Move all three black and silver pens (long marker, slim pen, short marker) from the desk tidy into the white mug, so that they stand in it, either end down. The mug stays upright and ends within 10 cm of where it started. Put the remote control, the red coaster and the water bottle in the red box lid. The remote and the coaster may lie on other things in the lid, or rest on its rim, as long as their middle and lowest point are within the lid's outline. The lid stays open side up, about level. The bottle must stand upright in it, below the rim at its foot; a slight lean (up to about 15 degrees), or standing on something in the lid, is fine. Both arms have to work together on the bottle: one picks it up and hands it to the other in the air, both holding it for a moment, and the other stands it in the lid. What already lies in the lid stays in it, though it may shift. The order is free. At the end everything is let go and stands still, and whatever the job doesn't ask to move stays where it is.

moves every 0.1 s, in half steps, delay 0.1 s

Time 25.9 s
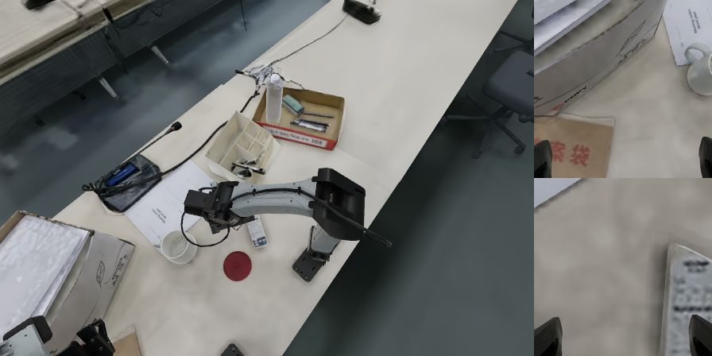C564 R473693302494598517594499535080 L414639229462581544576501564091

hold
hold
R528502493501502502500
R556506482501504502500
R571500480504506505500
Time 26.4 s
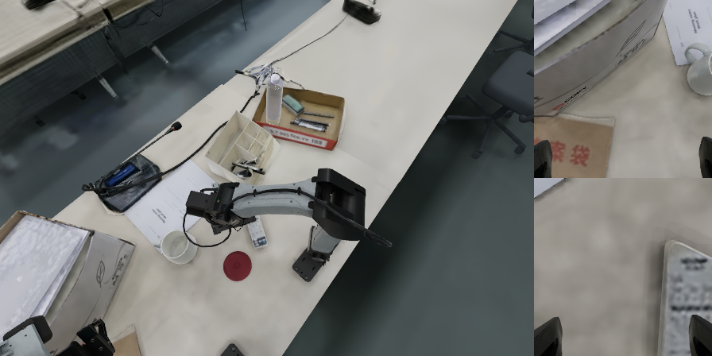C564 R478696301497599516594497533080 L414639229462581544576501564091

R561504486505506509500
R553518495505506509500
R535546507504502502500
R517560514503498497500
R506544513
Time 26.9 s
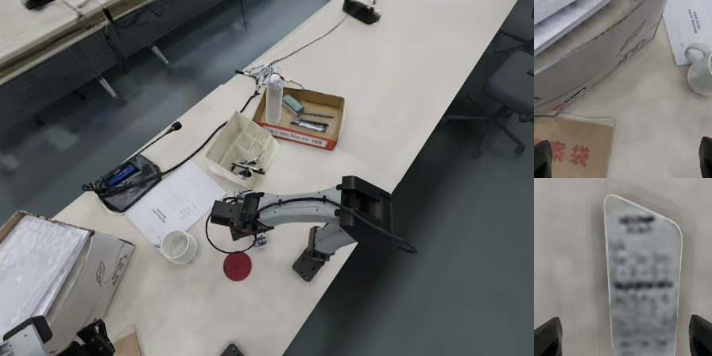C564 R487703299493598517595502530080 L414639229462581544576501564091

R509526511502496493500
R504506507
R501498507
R502498506502496499460
R502498506502496499460
